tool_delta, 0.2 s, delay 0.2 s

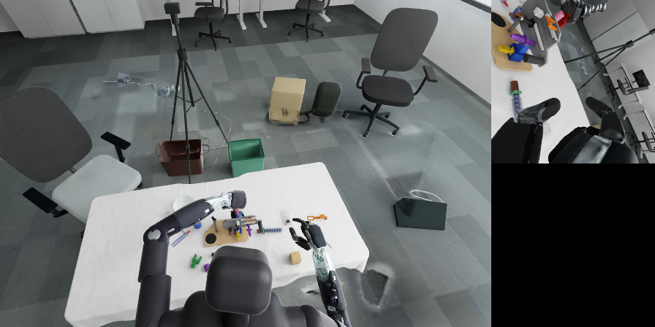R 194 945 437, -63 30 71, 25 -79 55, 33, tips 17 14 127, 21 76 147, 6 38 86, -11 34 83, -29 33 81. L -52 956 539, -7 86 51, 99 -1 15, 15, tips -34 15 128, -32 64 144, -11 34 84, 6 36 82, 22 39 80. Camera 1186, 0 78 63, 100 0 0

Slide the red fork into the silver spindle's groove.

R500500500500500500507t500500500i500500500 L497500505500500500485t500500500i500500500
